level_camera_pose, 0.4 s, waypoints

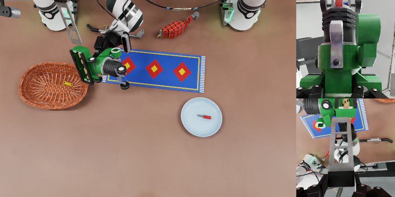R -288 503 510, 42 82 39, -88 26 39, 50. L -223 763 429, -26 -38 -89, -9 -91 41, 41. Camera 1039, -2 94 33, 100 2 0
R428626377542582539412526539050 L444691357474462411491409541041

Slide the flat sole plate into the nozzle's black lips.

R426627377540583539412523542009 L444691357474462411491409541001
